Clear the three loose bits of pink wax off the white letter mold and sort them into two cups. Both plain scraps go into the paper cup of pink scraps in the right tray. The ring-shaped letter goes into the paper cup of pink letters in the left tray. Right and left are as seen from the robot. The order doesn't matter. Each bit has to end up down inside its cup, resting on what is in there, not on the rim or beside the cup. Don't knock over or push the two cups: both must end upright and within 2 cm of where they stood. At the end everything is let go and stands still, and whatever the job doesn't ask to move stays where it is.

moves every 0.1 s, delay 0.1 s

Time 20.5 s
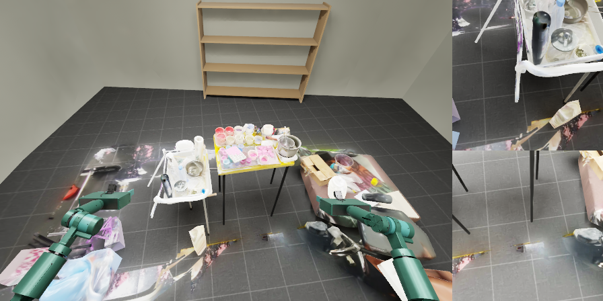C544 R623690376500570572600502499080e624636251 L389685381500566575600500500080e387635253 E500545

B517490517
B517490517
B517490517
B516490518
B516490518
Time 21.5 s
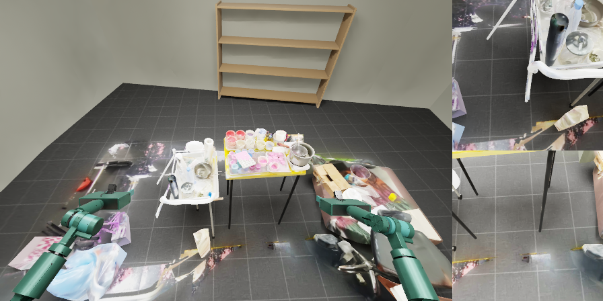C544 R623690376500570572600502499080e624636251 L389685381500566575600500500080e387635253 E500545

B517490518
B516490518
B516490518
B516490518
B516490517
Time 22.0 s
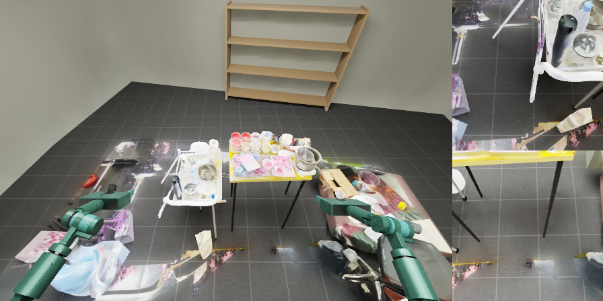C544 R623690376500570572600502499080e624636251 L389685381500566575600500500080e387635253 E500545

B517489517
B517489517
B517489517
B517490518
B516490518
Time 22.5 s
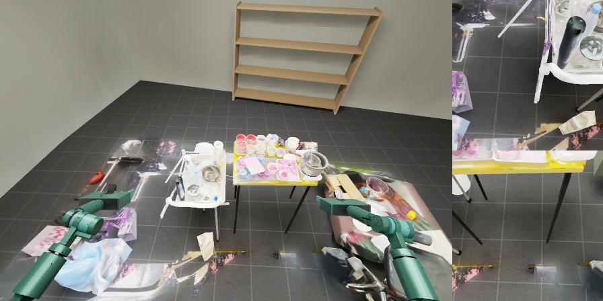C544 R623690376500570572600502499080e624636251 L389685381500566575600500500080e387635253 E500545

B516490518
B516490518
B516490518
B517490517
B517490517
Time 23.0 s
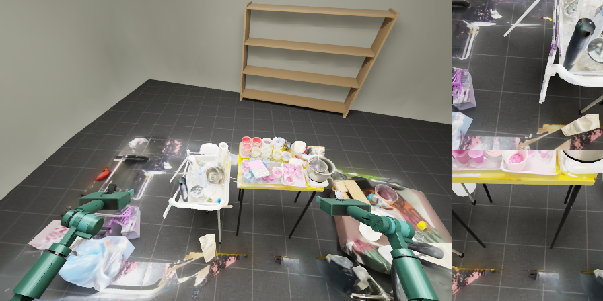C544 R623690376500570572600502499080e624636251 L389685381500566575600500500080e387635253 E500545

B517490517
B516489517
B516489518
B516489518
B516490518
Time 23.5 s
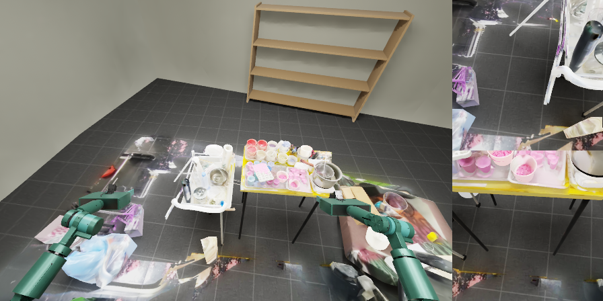C544 R623690376500570572600502499080e624636251 L389685381500566575600500500080e387635253 E500545

B517490518
B517490517
B517490517
B516490518
B516490518
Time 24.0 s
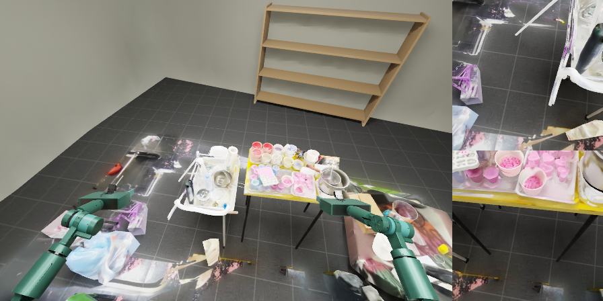C544 R623690376500570572600502499080e624636251 L389685381500566575600500500080e387635253 E500545

B516490518
B516489517
B516489517
B516489517
B517490517
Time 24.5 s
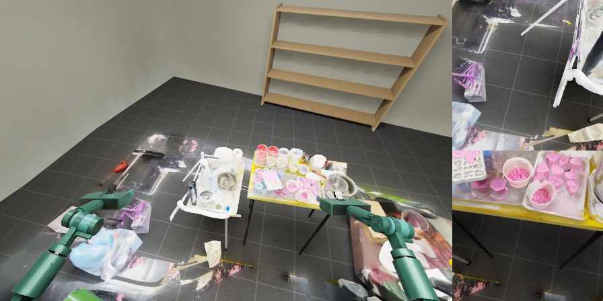C544 R623690376500570572600502499080e624636251 L389685381500566575600500500080e387635253 E500545

B517490518
B517490518
B516490518
B516490518
B516490518
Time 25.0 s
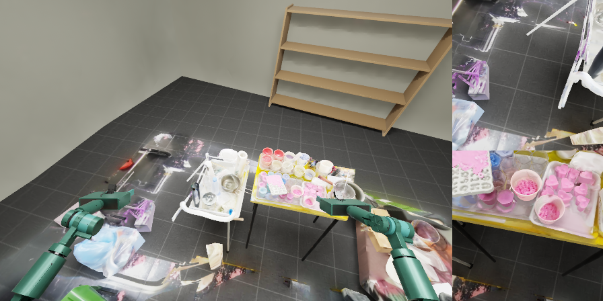C544 R623690376500570572600502499080e624636251 L389685381500566575600500500080e387635253 E500545

B516489517
B516489518
B516489518
B516490518
B516490517
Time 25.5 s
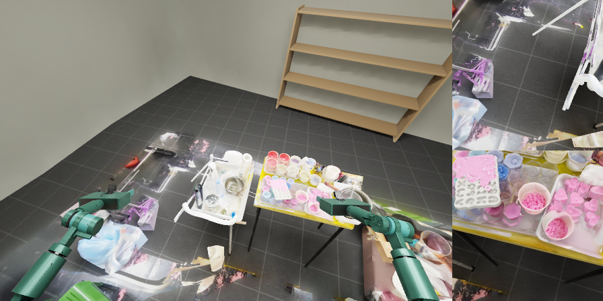C544 R623690376500570572600502499080e624636251 L389685381500566575600500500080e387635253 E500545

B516490517
B516490517
B517489518
B517489518
B517489518
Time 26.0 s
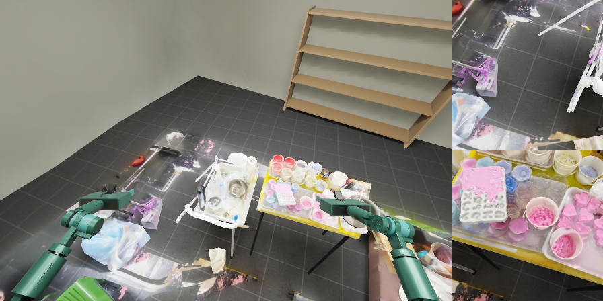C544 R623690376500570572600502499080e624636251 L389685381500566575600500500080e387635253 E500545

B516489518
B516490517
B516490517
B516490517
B516490518
